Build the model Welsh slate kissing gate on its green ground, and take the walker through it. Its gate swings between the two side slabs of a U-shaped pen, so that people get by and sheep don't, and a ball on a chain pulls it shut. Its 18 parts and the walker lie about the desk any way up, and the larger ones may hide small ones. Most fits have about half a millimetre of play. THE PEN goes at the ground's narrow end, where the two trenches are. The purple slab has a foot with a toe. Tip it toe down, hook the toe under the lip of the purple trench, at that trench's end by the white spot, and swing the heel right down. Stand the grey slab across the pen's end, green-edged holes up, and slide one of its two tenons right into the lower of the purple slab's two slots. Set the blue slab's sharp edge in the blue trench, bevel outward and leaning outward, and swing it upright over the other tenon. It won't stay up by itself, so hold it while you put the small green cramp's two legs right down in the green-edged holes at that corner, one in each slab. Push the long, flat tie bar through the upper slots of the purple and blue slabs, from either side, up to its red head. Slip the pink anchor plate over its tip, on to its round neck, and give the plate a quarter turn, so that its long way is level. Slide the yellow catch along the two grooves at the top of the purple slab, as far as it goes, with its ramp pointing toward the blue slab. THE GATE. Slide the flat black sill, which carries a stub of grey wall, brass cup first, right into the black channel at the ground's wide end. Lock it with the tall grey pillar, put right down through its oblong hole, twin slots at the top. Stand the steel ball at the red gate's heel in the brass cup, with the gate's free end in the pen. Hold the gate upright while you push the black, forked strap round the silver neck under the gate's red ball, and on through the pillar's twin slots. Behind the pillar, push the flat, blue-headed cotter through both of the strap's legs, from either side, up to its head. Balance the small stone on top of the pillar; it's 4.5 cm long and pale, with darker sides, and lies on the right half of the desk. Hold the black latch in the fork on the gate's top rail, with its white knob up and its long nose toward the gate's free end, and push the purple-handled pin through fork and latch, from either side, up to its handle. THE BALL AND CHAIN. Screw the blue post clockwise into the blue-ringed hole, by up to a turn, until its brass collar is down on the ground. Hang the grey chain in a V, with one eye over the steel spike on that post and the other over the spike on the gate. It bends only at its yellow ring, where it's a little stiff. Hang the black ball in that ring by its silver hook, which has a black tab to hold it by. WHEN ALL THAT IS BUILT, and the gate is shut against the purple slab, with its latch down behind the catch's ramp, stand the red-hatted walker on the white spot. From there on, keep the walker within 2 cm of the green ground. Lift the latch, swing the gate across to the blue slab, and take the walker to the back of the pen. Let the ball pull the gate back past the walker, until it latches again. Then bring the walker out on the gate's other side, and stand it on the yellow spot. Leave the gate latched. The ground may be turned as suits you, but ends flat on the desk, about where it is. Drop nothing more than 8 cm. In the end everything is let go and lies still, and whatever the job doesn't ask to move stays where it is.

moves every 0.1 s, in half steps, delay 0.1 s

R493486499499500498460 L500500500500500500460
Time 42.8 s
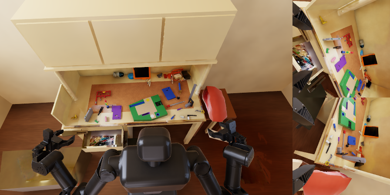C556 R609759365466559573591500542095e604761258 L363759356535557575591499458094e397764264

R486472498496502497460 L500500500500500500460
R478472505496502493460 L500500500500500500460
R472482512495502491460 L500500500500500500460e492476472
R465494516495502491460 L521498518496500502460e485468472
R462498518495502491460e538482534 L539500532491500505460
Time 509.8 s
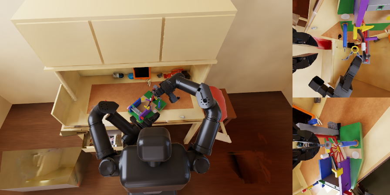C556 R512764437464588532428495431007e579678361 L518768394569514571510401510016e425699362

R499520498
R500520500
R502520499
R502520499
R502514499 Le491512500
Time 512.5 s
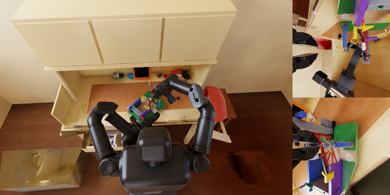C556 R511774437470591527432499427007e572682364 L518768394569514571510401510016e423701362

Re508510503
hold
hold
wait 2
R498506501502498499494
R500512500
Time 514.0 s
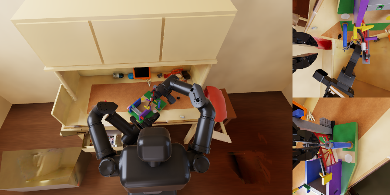C556 R511775437470591527432500426007e573683365 L518768394569514571510401510016e423701362

R499502498500500500509
hold
hold
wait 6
R506484495
R511468492
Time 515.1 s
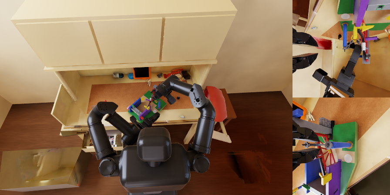C556 R511776436470591527432500426017e573683365 L518768394569514571510401510016e423701362

R516454492
R512452489
R512458489
R511462490
R506478495
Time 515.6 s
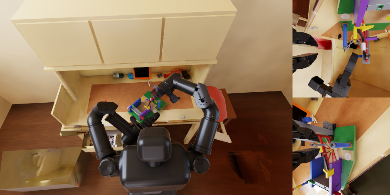C556 R514767434470591527432500426017e576678362 L518768394569514571510401510016e423701362

R501488497
hold
hold
hold
hold
hold
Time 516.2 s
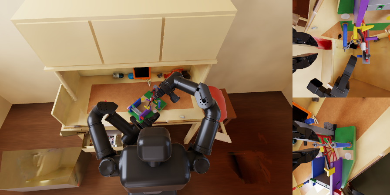C556 R515765433470591527432500426017e577677361 L518768394569514571510401510016e423701362

hold
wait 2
R510492497503496496514 L474496489505500509500
R520486492504494491514 L447492480511498517500
R549494486509482475511 L409506477518500529500
R572508483515472463505 L386522476522502538500
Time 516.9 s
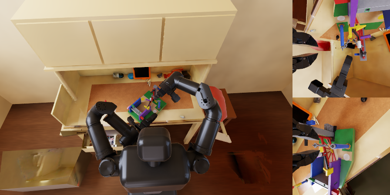C556 R517763432472592528434502425026e578675360 L513767392568515572515401506016e422699361

R575516483512470462500 L369526483525504543500
R569520484510470463500 L369526487524504546500e511446487
R552516491507476469500 L365518496524506546500e526440489
R537514492504482478500 L366512498524508546500
R529510499504484482500 L360504503524508546500
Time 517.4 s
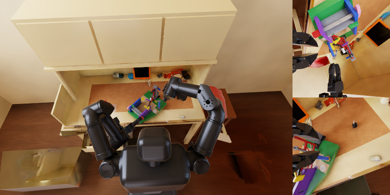C556 R534766430494594534461529413031e580670356 L480772388564524573551416482016e422686358

R526510498502484483500 L364498503521510545500
R526508498502486483500 L362488509520510546500
R524508499503486485500 L363482510521510548500
R527510500503482480500 L363474510519512549500
R531512499502478478500 L363470510516514548500
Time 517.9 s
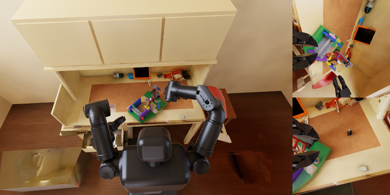C556 R541768430504593537478537409031e579668355 L448770389560535572576446463016e428677355

R538514503503472471500 L362462513515514551500
R547516505502466465500 L364458512513514552500e503484492
R545520504500462462500 L378460512513516550500e501488493
R545522508501460459500 L381460515510512549500
R542526512498454454500 L418484516505510536500
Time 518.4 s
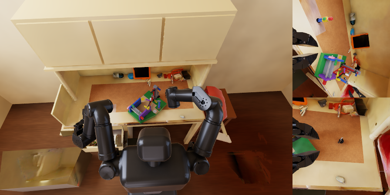C556 R550770431517589542512540409031e576666354 L419762391553549569584482449016e431674354

R543530514496450450500e472508512 L446502517503508528500
R540538520496448448500e472518519 L475508508500504513500
R535550520494448449500 L490502503
R527560526494448449500
R526564532494452449500
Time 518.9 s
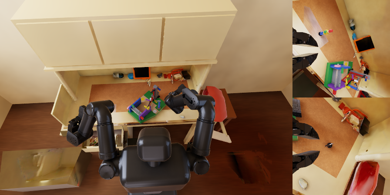C556 R559779438533577554569519430031e566669358 L407761394546557568583499444016e432677356

R518562527495466464500e480556535
R514556522496480479500e509554531
R510536511496494493500
R503514501
hold
